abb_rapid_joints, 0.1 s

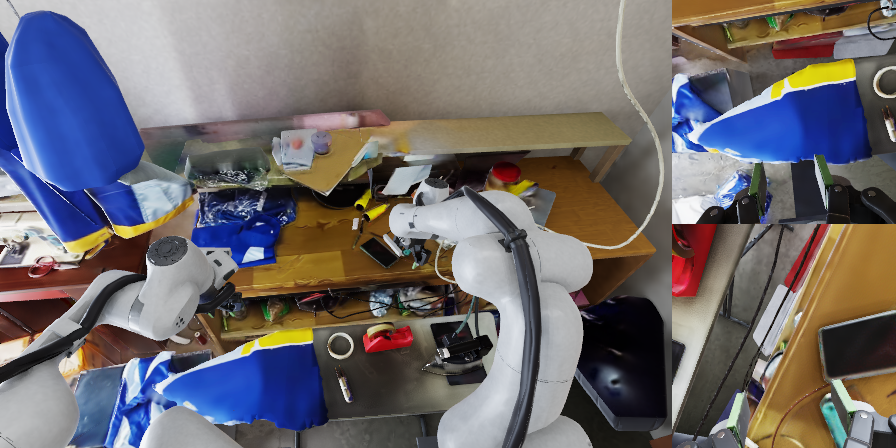R joints -6 29 8 -111 5 136 -126, 608 -238 78, -6 12 -99, 83 56 2, 76. L joints -35 -55 43 -161 41 120 -21, 348 321 257, 17 0 -99, 1 -100 1, 48. Camera -101 41 1079, 67 -3 -75, -6 -100 -1
T_ROB_R: MoveAbsJ [-6.4,28.8,7.7,-110.9,4.8,135.9,-126.0], vmax, fine, tool0;
T_ROB_R: g_MoveTo 75.8;
T_ROB_L: MoveAbsJ [-34.5,-54.8,43.2,-160.9,40.5,119.7,-21.5], vmax, fine, tool0;
T_ROB_L: g_MoveTo 48.1;

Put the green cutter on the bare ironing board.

T_ROB_R: MoveAbsJ [-5.7,33.4,6.6,-103.0,1.5,132.8,-127.5], vmax, fine, tool0;
T_ROB_L: g_MoveTo 48.4;
